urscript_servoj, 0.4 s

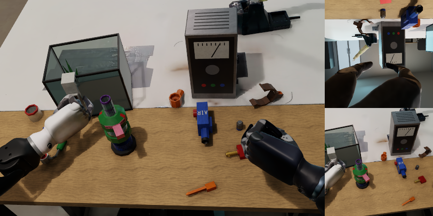R joints -29 -67 58 -17 -113 17 -16, 423 -222 150, 92 20 -34, -20 98 4, 24, tips -19 77 180, -21 127 189, -26 87 129, -44 91 126, -64 96 121. L joints -23 41 -38 3 139 11 9, 511 230 90, 95 28 -15, 28 -96 0, 30, tips 10 94 158, 9 155 163, 19 114 109, 37 109 105, 54 114 103. Camera 12 -189 710, 60 23 -76, 19 -97 -14
servoj([-0.5140, -1.1694, 1.0152, -0.3052, -1.9735, 0.2954, -0.2724]) # right
rq_move(182) # right
set_thumb([-0.019, 0.077, 0.180]) # right
set_index([-0.021, 0.127, 0.189]) # right
set_middle([-0.026, 0.087, 0.129]) # right
set_ring([-0.044, 0.091, 0.126]) # right
set_little([-0.064, 0.096, 0.121]) # right
servoj([-0.4005, 0.7100, -0.6553, 0.0507, 2.4175, 0.1885, 0.1580]) # left
rq_move(157) # left
set_thumb([0.010, 0.094, 0.158]) # left
set_index([0.009, 0.155, 0.163]) # left
set_middle([0.019, 0.114, 0.109]) # left
set_ring([0.037, 0.109, 0.105]) # left
set_little([0.054, 0.114, 0.103]) # left

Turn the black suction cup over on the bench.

servoj([-0.3734, -1.1149, 0.9302, -0.1651, -2.0120, 0.2929, -0.3741]) # right
rq_move(172) # right
rq_move(255) # left
set_ring([0.036, 0.109, 0.105]) # left
